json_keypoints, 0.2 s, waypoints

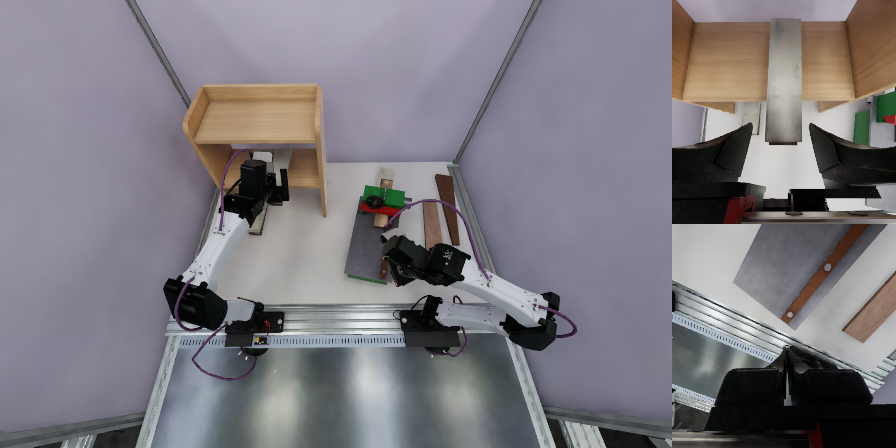R 102 -162 193, 42 24 -88, 44 -90 -4, 0. L 383 232 274, 86 -2 -52, -2 -100 0, 86. Camera -180 11 964, 52 1 -85, -1 -100 -1
{"right": {"points": [52.1, -191.5, 298.5, 97.8, -153.3, 193.8, 106.6, -171.3, 193.0]}, "left": {"points": [280.6, 234.3, 336.2, 381.9, 178.8, 273.9, 384.5, 285.2, 274.2]}}

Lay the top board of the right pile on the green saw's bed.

{"right": {"points": [52.0, -191.4, 298.5, 97.8, -153.2, 193.8, 106.6, -171.2, 193.0]}, "left": {"points": [308.3, 232.2, 325.8, 408.2, 173.5, 263.6, 413.8, 280.8, 264.2]}}
